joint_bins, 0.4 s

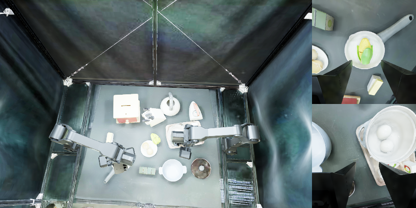R joints -1 86 61 -62 1 12, 8 -197 89, 3 7 -100, 97 -22 1, 46. L joints -17 98 77 -70 0 57, -85 170 99, 1 2 -100, -28 96 1, 56. Camera -262 -34 1329, 38 1 -92, 2 -100 0

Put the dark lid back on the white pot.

142 119 119 126 127 142 138 128 128 128 128 128 128 164
